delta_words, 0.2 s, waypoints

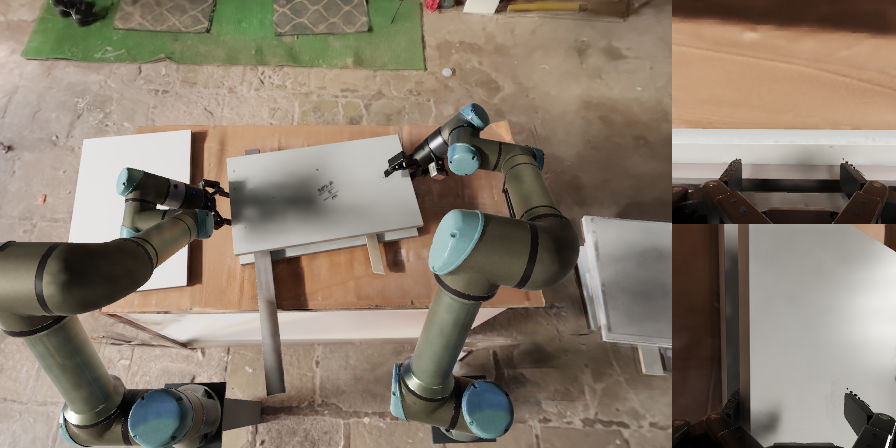R 195 1097 652, -57 82 -10, -81 -58 -13, 88. L -303 1127 555, 69 71 12, -17 0 99, 88. Camera 1176, 1 91 41, 100 -1 0

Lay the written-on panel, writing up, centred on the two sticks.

R left 4 down 12 near 1 tipaway 0 close 1 L down 10 tipaway 0 close 1
